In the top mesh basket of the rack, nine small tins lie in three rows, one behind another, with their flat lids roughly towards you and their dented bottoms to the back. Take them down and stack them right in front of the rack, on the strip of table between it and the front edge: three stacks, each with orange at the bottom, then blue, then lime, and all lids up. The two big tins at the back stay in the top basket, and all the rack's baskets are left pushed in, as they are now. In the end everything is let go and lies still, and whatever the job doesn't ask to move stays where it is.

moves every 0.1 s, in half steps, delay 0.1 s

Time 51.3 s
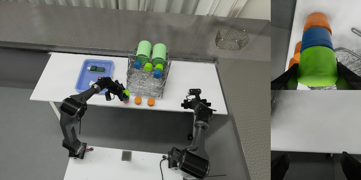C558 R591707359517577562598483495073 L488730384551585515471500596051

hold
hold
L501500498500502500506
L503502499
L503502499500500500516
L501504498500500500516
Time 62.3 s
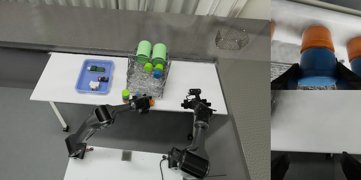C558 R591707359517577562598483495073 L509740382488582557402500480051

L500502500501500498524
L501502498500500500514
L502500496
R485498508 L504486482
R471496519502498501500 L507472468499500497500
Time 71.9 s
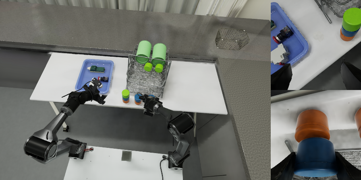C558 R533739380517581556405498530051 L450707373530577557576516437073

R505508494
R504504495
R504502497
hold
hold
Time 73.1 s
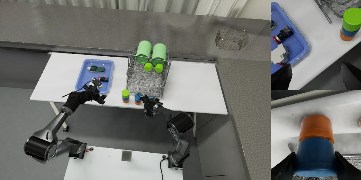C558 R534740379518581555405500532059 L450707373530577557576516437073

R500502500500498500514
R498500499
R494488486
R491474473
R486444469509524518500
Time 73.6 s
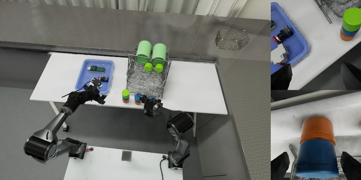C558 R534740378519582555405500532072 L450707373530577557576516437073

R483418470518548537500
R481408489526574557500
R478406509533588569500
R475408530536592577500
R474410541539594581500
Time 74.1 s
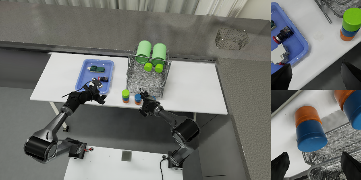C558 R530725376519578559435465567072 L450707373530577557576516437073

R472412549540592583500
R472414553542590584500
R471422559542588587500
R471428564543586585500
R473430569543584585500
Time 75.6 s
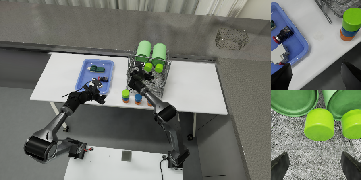C558 R521707416534558574594486468072 L450707373530577557576516437073

R510454525519502507500
R506446514516498503500
R504442511516498503500
R504444511514498502500
R504444511514496502500
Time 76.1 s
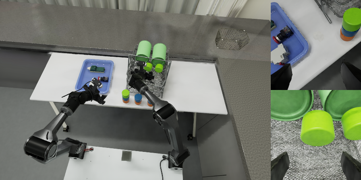C558 R522708418535557574593488465072 L450707373530577557576516437073

R505450509513496502500
R504460506511498501500
R498474504508498502500
R496488503
R496498500
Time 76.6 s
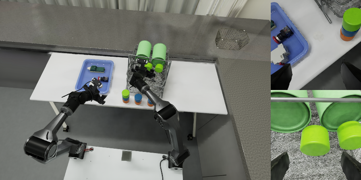C558 R523702419534553578593490465072 L450707373530577557576516437073

hold
hold
hold
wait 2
R507516519
R513528537
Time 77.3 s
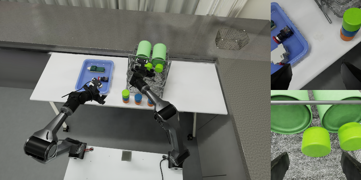C558 R522701419533553578594491466072 L450707373530577557576516437073

R520536552
R522542555
R519536544
R513528533
R507516519
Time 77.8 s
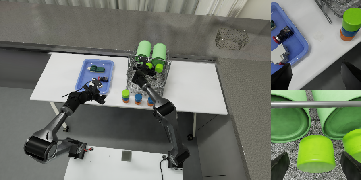C558 R526707428534552578593491465072 L450707373530577557576516437073

R502510510
R500506504
R500506504
R500506504
R500506504
R501504503
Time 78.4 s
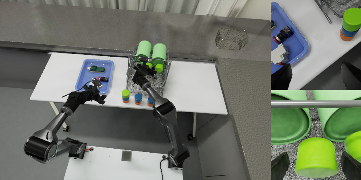C558 R526708429534552578593491465072 L450707373530577557576516437073

hold
hold
hold
hold
R499500502500498500467
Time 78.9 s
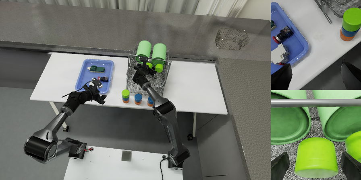C558 R527708429534553578593491465072 L450707373530577557576516437073

R500500500500498500467
R500500500500498500480
R500502500498500499490
R501502498498500499490
R501500498500500500490
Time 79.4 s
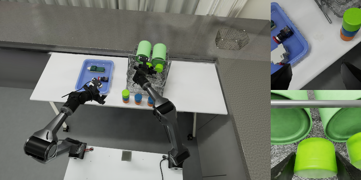C558 R526708429533553578594491467051 L450707373530577557576516437073

R498486486
R492470474498500499490
R482456449486478473490
R473446427475458450490
R462454413464436427490
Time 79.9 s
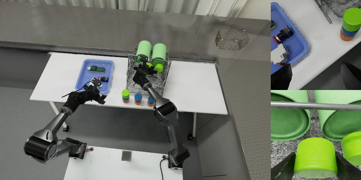C558 R525704424531555578595479476051 L450707373530577557576516437073

R460468412460424417490
R462486413459416409490
R464498414457414409490
R463506416459410409490
R460510417460408412490
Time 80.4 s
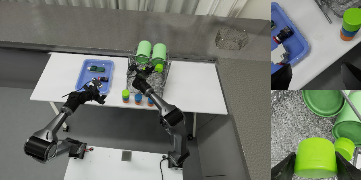C558 R519698406521562576561431539051 L450707373530577557576516437073

R461520419462406413490
R461528419463406416490
R466540424463404416490
R468550427462402417490
R471564435462400417490
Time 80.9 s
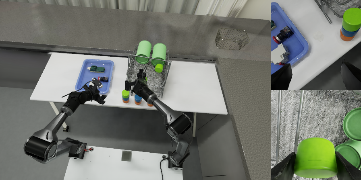C558 R514700391510571570478433571051 L450707373530577557576516437073

R472576442463400420490
R478590454465400421490
R480598464466400424490
R483604476470408432490
R483610485473418440490
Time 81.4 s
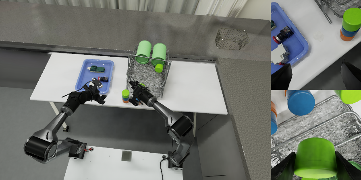C558 R512711384507581559411478541051 L450707373530577557576516437073

R485608490479440456490
R486600493483460470490
R489580495487480485490
R492566494491490491490
R495550493492496494490
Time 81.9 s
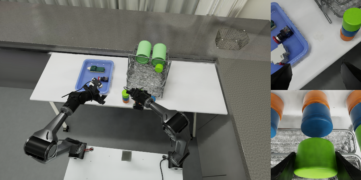C558 R510724383506583555401497516051 L450707373530577557576516437073

R497540492493498497490
R497536492492500498490
R495534491492500498490
R497532492492502498490
R498532490492502498490
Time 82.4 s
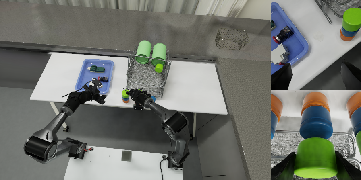C558 R510726383506583555401498514051 L450707373530577557576516437073

R498528490492502498490
R497518492
R495510496
R497504496
hold
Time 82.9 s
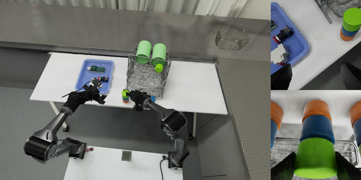C558 R510729383508585552401500515051 L450707373530577557576516437073

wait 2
R500500500500500500505
R498500499
R498502499500500500515
R498502499500500500515
R499502497501500498510
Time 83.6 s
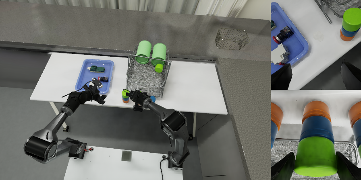C558 R510729382507585552401500515064 L450707373530577557576516437073

R499500497
R499488484
R500474473
R506450474507526517500
R516428481516552536500
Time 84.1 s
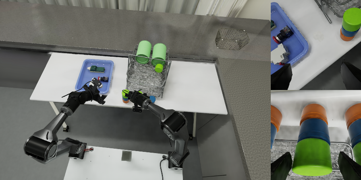C558 R508727380507585552401497517065 L450707373530577557576516437073

R526424501521578557500
R533426518526590566500
R542434533528598571500
R548438543530600572500
R549440550532598576500
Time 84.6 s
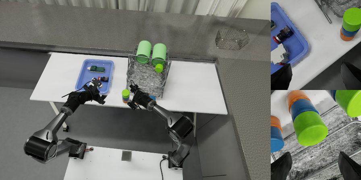C558 R514714382507578562439455565065 L450707373530577557576516437074

R549438555536596577500
R547434558540594579500
R546434562541594582500
R547436565544590583500
R548442565544590583500
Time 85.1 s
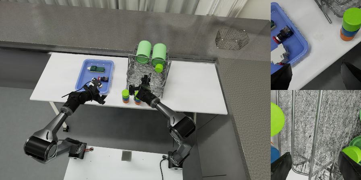C558 R523705391516568572521427565065 L450707373530577557576516437074

R552456567544588583500
R553464570545588582500
R557472572545586582500
R559476571547586582500
R563482572547580578500
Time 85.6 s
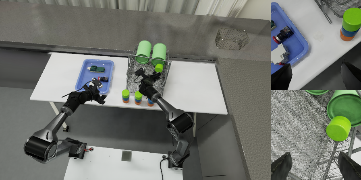C558 R532701404527559576585448510065 L450707373530577557576516437074

R563488572548576572500
R555494566537554549500
R546496557526534530500
R529488536516516512500
R518478522512506503500
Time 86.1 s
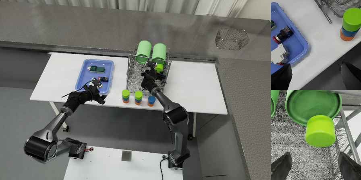C558 R540706415536557574593481469065 L450707373530577557576516437074

R509470513512500499500
R508468511511498496500
R508468511510500498500
R509468509508500497500
R508472506508500497500
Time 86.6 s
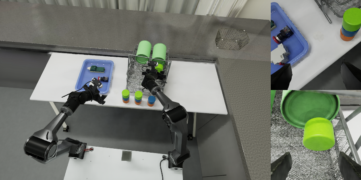C558 R541705416536555575593482468065 L450707373530577557576516437074

R505480503
R504486502
R501490498
R501494498
R501496498
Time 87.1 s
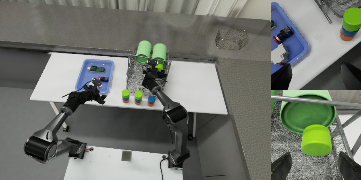C558 R541702417537553577593482468065 L450707373530577557576516437074

hold
hold
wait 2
R507514519
R516526536
R521534548
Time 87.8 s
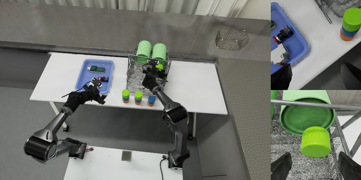C558 R543702419537552577593483467065 L450707373530577557576516437074

R520540552
R513532542
R507522532
R502512519
R499506511
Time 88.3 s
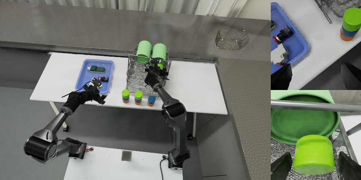C558 R546708426537553576593483466065 L450707373530577557576516437074

R497502505
R496502505
R496502505
R496502503
R496502503
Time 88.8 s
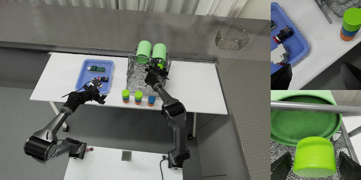C558 R546709427537553577593483467065 L450707373530577557576516437074

hold
hold
hold
hold
R498500499499498502474
